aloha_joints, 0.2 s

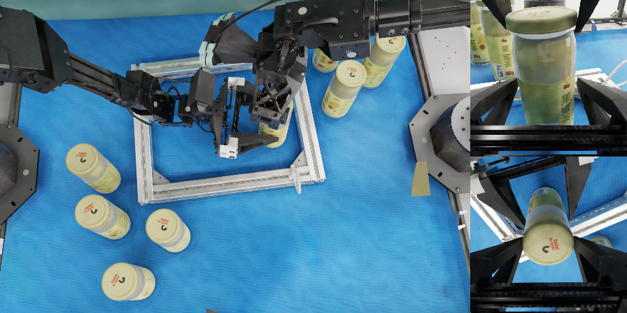R joints -9 7 12 1 71 15, 58 -95 145, -1 0 -100, 92 -40 0, 54. L joints 14 39 25 27 -66 -11, 53 -93 72, -17 -99 -2, -99 17 0, 63. Camera -255 -12 784, 32 -1 -95, -6 -100 -1
[0.249, 0.681, 0.441, 0.471, -1.155, -0.200, 1.00, -0.158, 0.119, 0.208, 0.012, 1.240, 0.256, 0.85]

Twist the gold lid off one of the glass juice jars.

[0.248, 0.676, 0.434, 0.478, -1.153, -0.207, 0.93, -0.158, 0.119, 0.208, 0.012, 1.240, 0.256, 0.65]
